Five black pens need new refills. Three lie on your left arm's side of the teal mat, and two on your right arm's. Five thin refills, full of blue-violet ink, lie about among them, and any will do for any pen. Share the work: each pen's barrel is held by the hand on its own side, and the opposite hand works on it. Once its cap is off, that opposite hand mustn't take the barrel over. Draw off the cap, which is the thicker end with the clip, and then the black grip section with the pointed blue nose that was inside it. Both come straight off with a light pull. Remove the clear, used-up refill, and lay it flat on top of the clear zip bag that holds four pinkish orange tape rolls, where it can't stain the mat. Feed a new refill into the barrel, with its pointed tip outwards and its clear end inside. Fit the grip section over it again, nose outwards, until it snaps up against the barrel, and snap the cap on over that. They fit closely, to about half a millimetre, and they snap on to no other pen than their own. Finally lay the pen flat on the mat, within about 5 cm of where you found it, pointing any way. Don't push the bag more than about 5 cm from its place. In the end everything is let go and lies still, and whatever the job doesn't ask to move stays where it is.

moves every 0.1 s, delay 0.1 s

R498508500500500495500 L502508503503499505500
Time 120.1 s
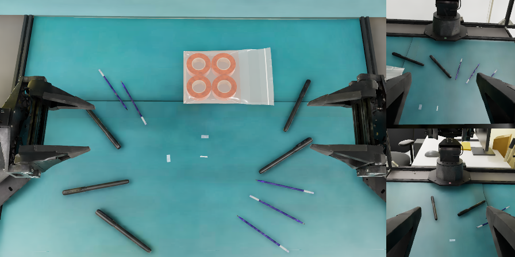C573 R547632291400501504504495600061 L465634293600506499499494400063

R496514500500500490500 L504517505505499509500
R492525500499500481500 L506530511510498517495
R490530499498500475500 L508535517513497521495
R490533498498500471493 L507538521516497524492
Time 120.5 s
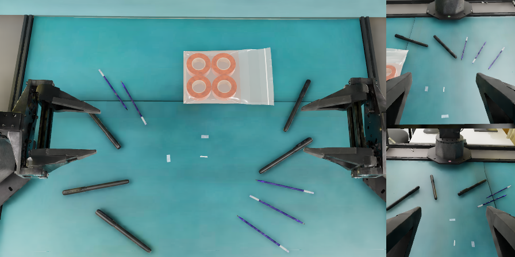C573 R546640291402518504503495600061 L466643294598522500500503400061

R491531498498500471493 L506537522516499524495
R493528497498500471493 L503536523516501524493
R495525496498500471500 L501535523514502525495
R499523496497500471494 L498535523511503525493
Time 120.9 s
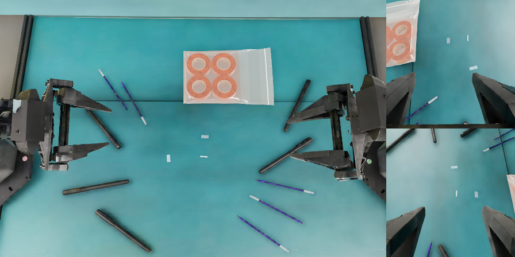C573 R545653291415553504502496600053 L466659301586551508494525403053

R500521496498500471495 L497534522509504525495
R502518496498500471493 L494534521508506525492
R504516496499500471500 L492533520507507525494
R506512495499500471494 L489532519505509525492
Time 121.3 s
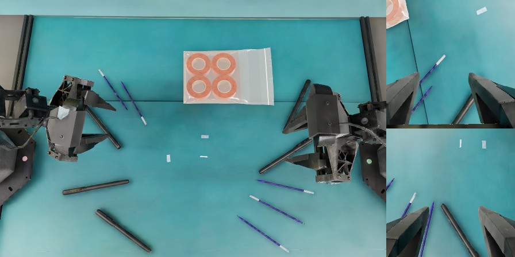C573 R546663290441581503501498600045 L463674307565575510475534409046

R507511494499500471500 L487532518504511525494
R507508494499500471493 L484531517501513524492
R507506495499500471495 L483530515499514523494
R507502495499501471493 L482528513496514522492
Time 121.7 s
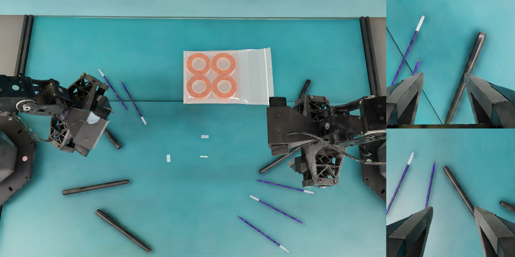C573 R549669288476597502501499600037 L457687313538592505449526418038

R507499495499501472495 L481526511494515521494
R506496495500501477495 L484520509493513516494
R505494496500500482500 L486515507493510513500
R502493496500500488500 L491508505494506508500
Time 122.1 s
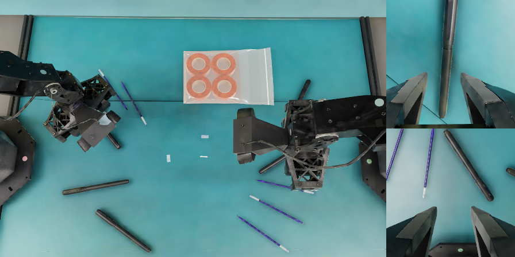C573 R553671287510600501501499600030 L449698315513599494429506430031

R501493497500500492500 L496503504496503504500
R500492498 L500499503
R499492499 L502496503
R498493499 L503495502
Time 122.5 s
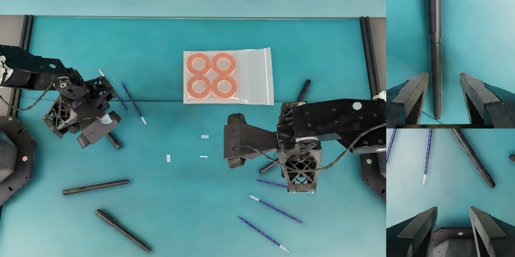C573 R554671286521598501501499600030 L447700316506599489425497434030

R498493499 L503495503
R498493499 L503495503
R499494499 L503495503
R500495499 L502496502
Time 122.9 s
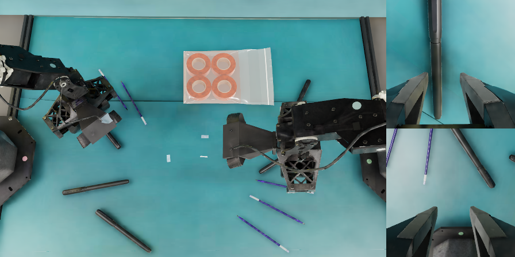C573 R553670286521598501501499600030 L447700316506599489425497434030

R500496499 L502496501
R500497500 L502497501
L501498501
hold
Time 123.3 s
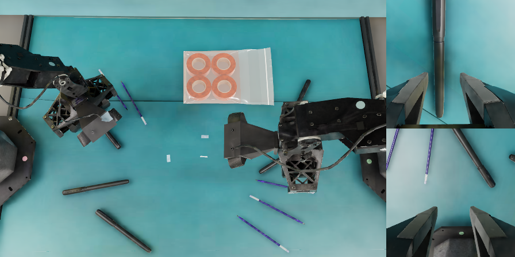C573 R553669286519598501501499600030 L447699316507599489426498433030

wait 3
L503502500500501500500
L505504499
L505507499500502501500
L503507498
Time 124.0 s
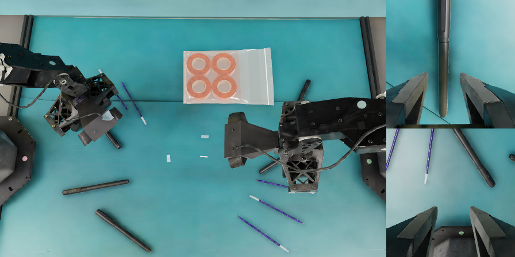C573 R553669286519598501501499600030 L449699317508599489426499433030

L502508498
L500510498
L499510498
L498509498
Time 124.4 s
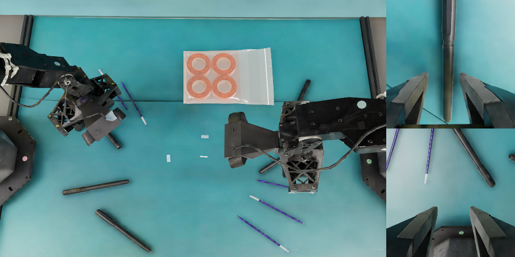C573 R553669286519598501501499600030 L450701318508599490425499433030

L497509498
L496509497
L496509497
L494510497
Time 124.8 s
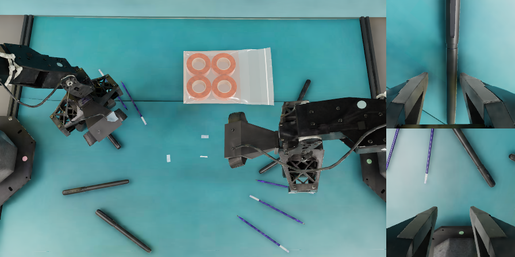C573 R553669286519598501501499600030 L450702318508599490425500434030

L494510497
L493510498
L500500500500500500500
hold
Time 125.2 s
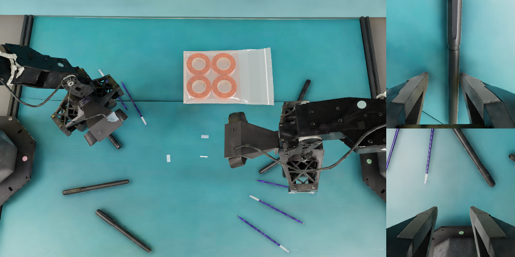C573 R553669286519598501501499600030 L451703318509599490425500434030

L500500500
hold
L500500497
L501500495
L501500496
L502500496
L501500497
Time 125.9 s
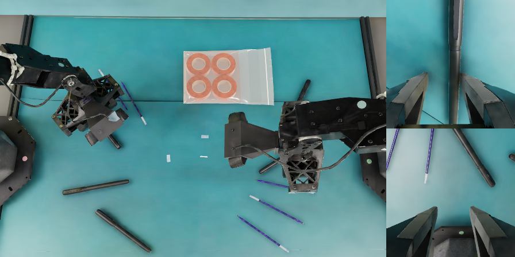C573 R553669286519598501501499600030 L451703318509599490425500434030

L501500497
L501500497
L500500497
L500500498
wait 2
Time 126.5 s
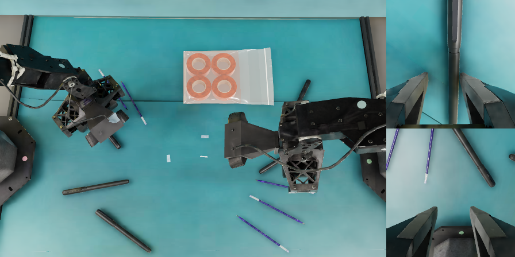C573 R553669286519598501501499600030 L451703318509599490425500434030

hold
L500500499500500500470
L500500499500500500470
L500500500500500500483
L500500500500500500492
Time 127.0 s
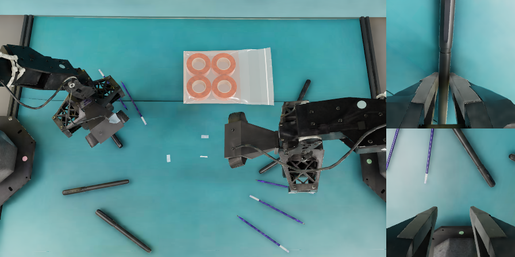C573 R553669286519598501501499600030 L451703317508599490425500434009

L500500500500500500492
L500500500500500500492
L500489500503497497492
L501479501507494494492
L505475497513490490492
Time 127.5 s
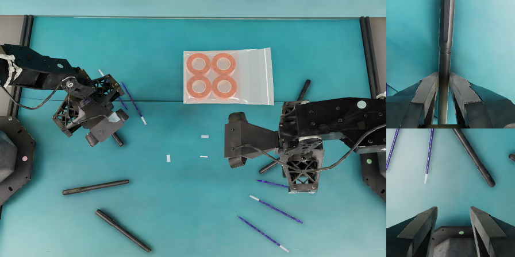C573 R553669286519598501501499600030 L452700318511599493427503432009

L509476494517487487492
L516483490520486485492
L519489489521487485492
L522493488521488485492
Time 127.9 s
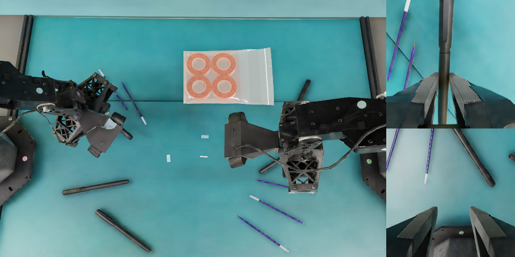C573 R553669286519598501501499600030 L456692316526595517446529421009

L523492488522490485492
L523494489523490486492
L522494490524489488492
L524493491525488488492
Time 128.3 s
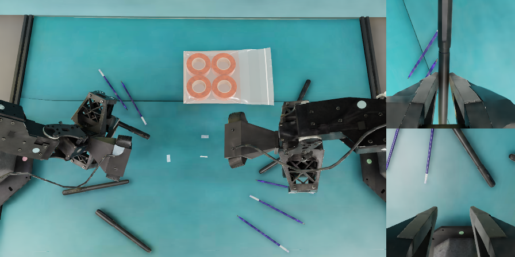C573 R553669286519598501501499600030 L464688312538581545471556423009

L527490490525487486492
L526490490524486486492
L526490490524486485492
R486494501500499496500 L529490488523484485492
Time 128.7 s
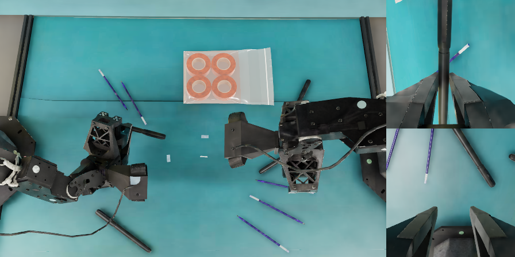C573 R553669286519598501501499600030 L472685308540558571496579438009

R472489501500499491500 L533488485523484485492
R453482502500498484500 L542487479523483484492
R440476503500497479500 L551487472523483484492
R439479504501498479500 L556486469522483484492
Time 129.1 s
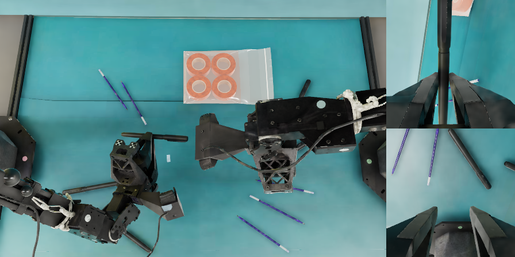C573 R541664286531595501499499600030 L485681302532529590522590463009

R443485503501498480500 L556486468522483483492
R457500500500498488500 L548487473519486485492
R469513497500499494500 L539489478516489488492
R480517496 L527490485511492491492
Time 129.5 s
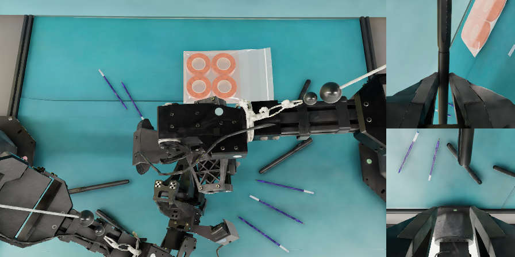C573 R523662286550587502497499600030 L503679291517502599543590490009

R487514496 L519490491508494493492
R494506497 L511492496504497495492
R498500497 L506492500503498497492
R499497497 L503494503
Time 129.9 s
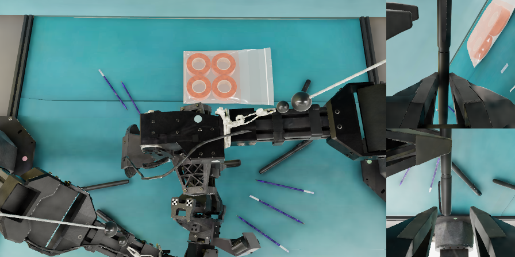C573 R518667286551586502497499600030 L508678286511494599548587499009

R500496497 L501493503
R500496497 L501494503
R501496497 L502494504
R501497498 L502495504
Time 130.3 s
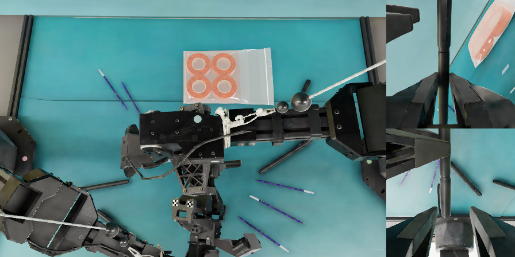C573 R518667286551586502497499600030 L508677286511493599549587501009

R501497498 L501496503
R501497499 L500497501
R501497500
R501497500
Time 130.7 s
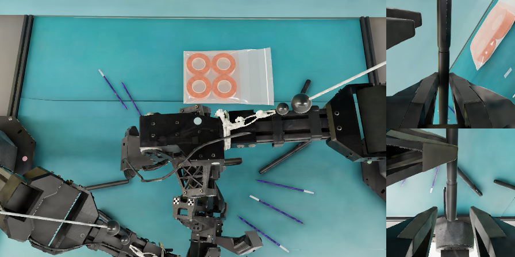C573 R518667286551586503497499600030 L509677287510492599549587502009

R501498500
R500497500
R501497500
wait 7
R506508499500501502500
R513516498500502503500
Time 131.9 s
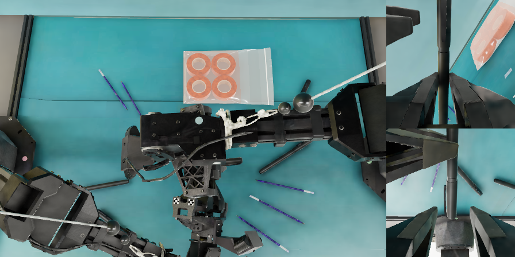C573 R519667285550586503497499600030 L509677287510492599549587502009

R513518499500501503500
R511517499
R506511500
R502506500
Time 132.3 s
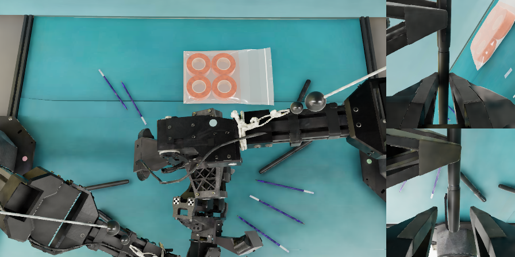C573 R523672285548588502498499600030 L509677287510492599549587502009

R499501500
R498499501
R498499500500500500470
R498500500500501500470
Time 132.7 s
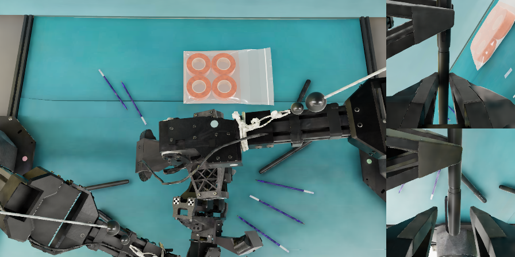C573 R523672285548588502498499600023 L509677287510492599549587502009

R498499500500500500484
R498499500500500500489
R498500500500500500489
R498501500500500500489
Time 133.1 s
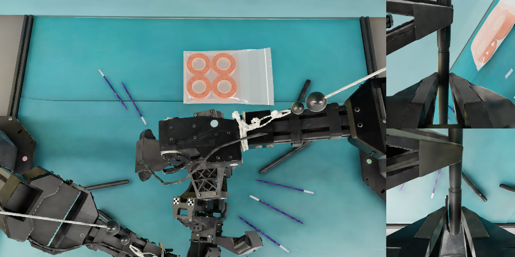C573 R523672285548588502498499600011 L509676287510492599550587502009

R502500500
R506499501
R514494501 L500502500
R520490501
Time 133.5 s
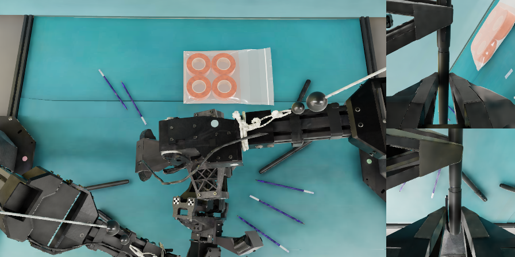C573 R524672285548588502498499600011 L509676287510492599550587501009

R518489501
R516491501
R515492501
R514493501
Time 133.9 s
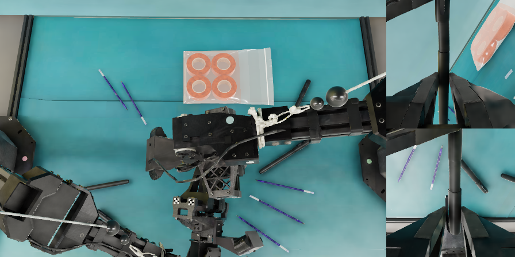C573 R529669285548588502498499600011 L509676287510492599550587502009

R512494501
R511496500
R511497501
R511497501
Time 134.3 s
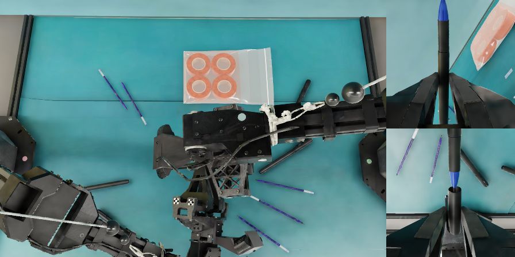C573 R532666285548588502498499600011 L509676287510492599550587502009

R511498501
R508499501
R505501500
R504501500
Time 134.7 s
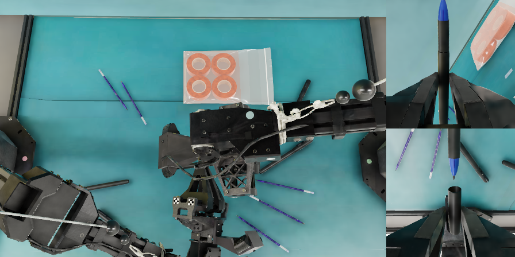C573 R534665285547588502498499600011 L509676287510492599550587501009

R504502500
R503502500
R503502500
R503501500
R502501500
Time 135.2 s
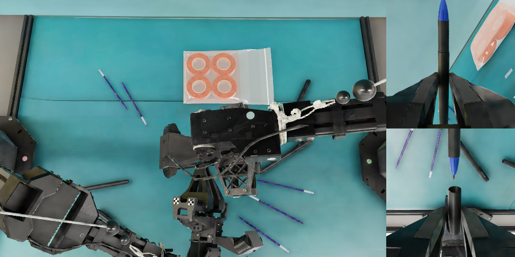C573 R534665285548588502498499600011 L509676287510492599550587501009

hold
hold
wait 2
R500504515500500503490
R500508529500501507490
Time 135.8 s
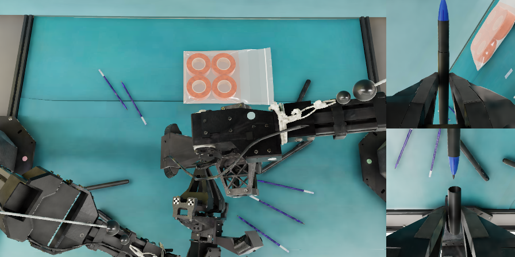C573 R535666285548588502497499600011 L509676287510492599550587502009

R498513553499501512490
R498518570499503515490
R491533568500504520490
R484547557500504524490
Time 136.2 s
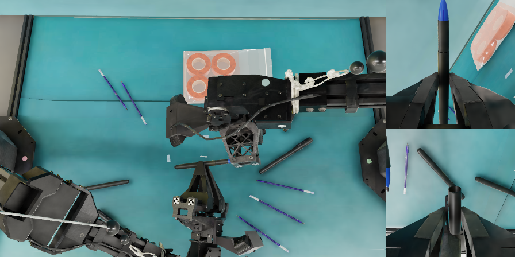C573 R534671301534594501498500600011 L509676287510492599550587502009

R477556538500502526490
R474559525500502526490
R480550514500501518490
R489544508500501509490
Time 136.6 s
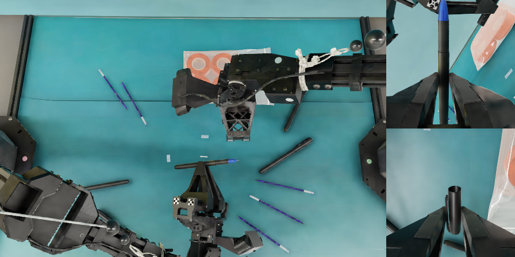C573 R527689314504600501500499600011 L509676287510492599550587502009

R497536505
R501530504
R502520504
R502514504
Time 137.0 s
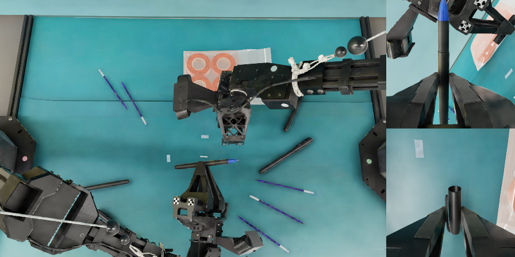C573 R525698314498600502500498600011 L509676287510492599550587502009

R502510504
R503509504
R503509503
R503509504
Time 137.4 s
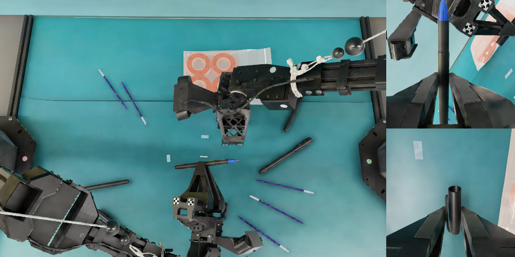C573 R525699314498600502500498600011 L509676287510492599550587502009

R502506503
R501503502
R500502501
hold
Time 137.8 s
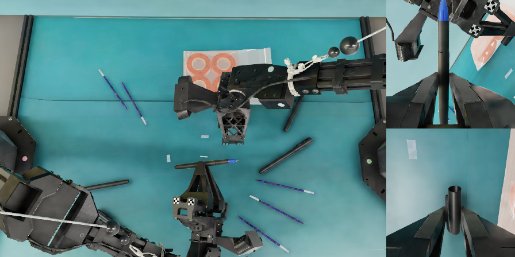C573 R525701315500600501501499600011 L509676287510492599550587502009

hold
hold
hold
R499498501
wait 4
R499501500
R499503500
R500505500
R501507500
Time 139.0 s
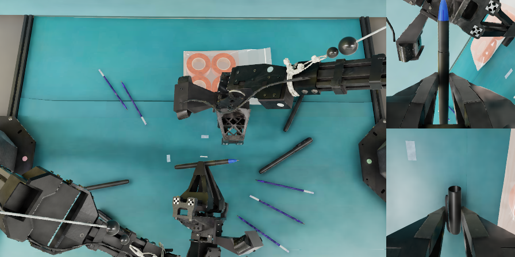C573 R525701315500600501501499600011 L509676287510492599550587502009

R501508500
R502508500
R503509499
R503508499
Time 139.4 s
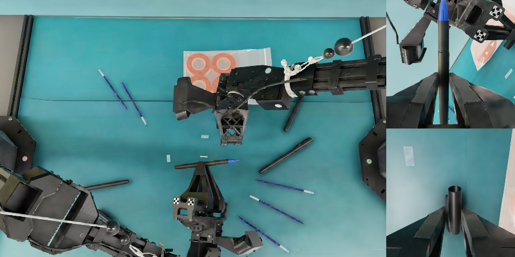C573 R525703316499600501501499600011 L509676287510492599550587502009

R503508499
R500500500500500500490
R500500500
R501499500
hold
R501500500500500500515
R501500500500500500516
R501499500500500500513
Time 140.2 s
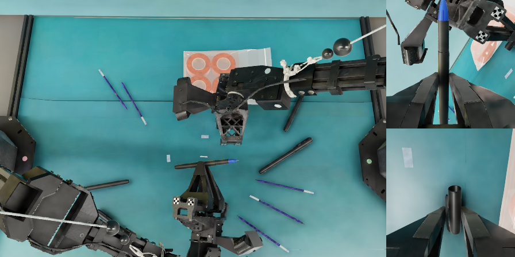C573 R524703316499600501501499600018 L509676287510492599550587502009

hold
hold
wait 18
R499488500
R499476500
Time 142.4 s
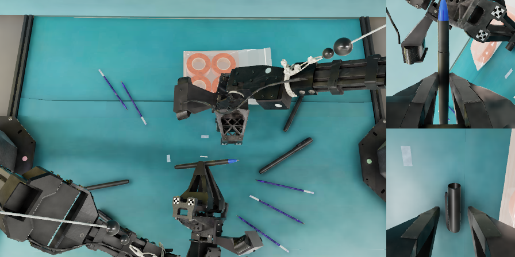C573 R525703316499600501501499600026 L509676287510492599550587502009

R494457492500500496500
R489444484500500493500
R483439470500499487500
R480440461500498483500
